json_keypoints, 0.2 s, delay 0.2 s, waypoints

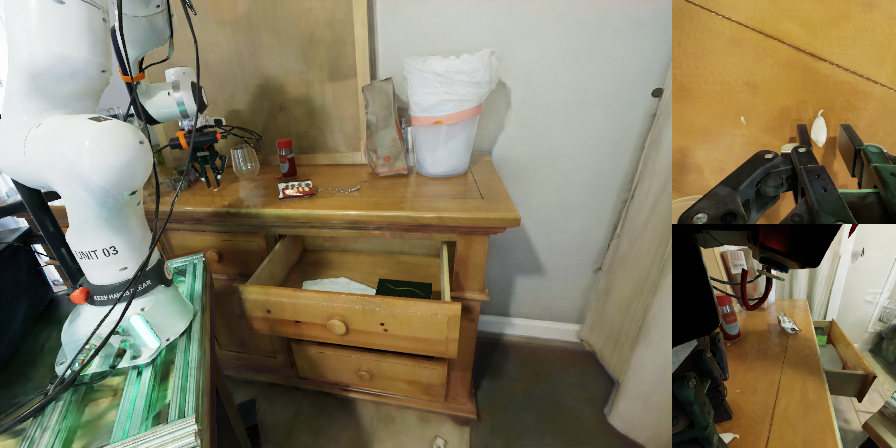R 139 541 27, 0 0 -100, -98 20 0, 27. Camera 215 -570 368, 25 85 -46, 94 -33 -10
{"arm": {"points": [138.2, 540.7, 146.8, 161.5, 536.4, 26.9, 115.5, 545.8, 26.8]}}

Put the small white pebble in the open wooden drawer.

{"arm": {"points": [138.7, 541.4, 144.0, 162.3, 536.1, 24.2, 117.4, 546.2, 23.8]}}
